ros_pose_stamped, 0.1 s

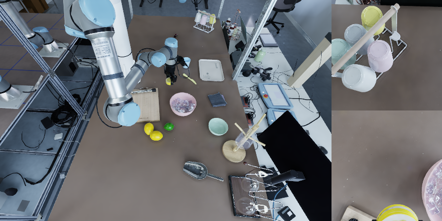R 398 -284 188, 0 -1 -100, 55 -83 0, 59. L 637 824 256, 25 9 -97, 7 -100 -7, 88. Camera 421 -1127 1002, -4 57 -82, 100 7 0
right_pose: {position: {x: 0.3975, y: -0.2838, z: 0.1880}, orientation: {x: 0.957, y: 0.290, z: -0.001, w: 0.002}}
right_gripper: {position: 0.0589}
left_pose: {position: {x: 0.6373, y: 0.8240, z: 0.2556}, orientation: {x: -0.991, y: -0.028, z: -0.126, w: 0.041}}
left_gripper: {position: 0.0880}

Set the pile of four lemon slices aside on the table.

right_pose: {position: {x: 0.4461, y: -0.2319, z: 0.1307}, orientation: {x: 0.957, y: 0.291, z: -0.001, w: 0.002}}
right_gripper: {position: 0.0448}
